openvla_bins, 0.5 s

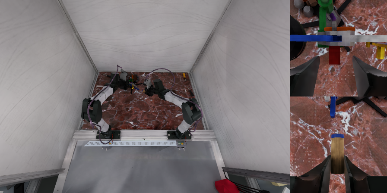R 9 -42 983, -73 -14 67, 51 -76 40, 19. L -186 -109 1006, 41 -27 87, 85 46 -26, 51. Camera 964, 1 -51 -86

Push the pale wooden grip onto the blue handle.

128 128 128 128 128 128 0 128 129 130 127 128 129 149
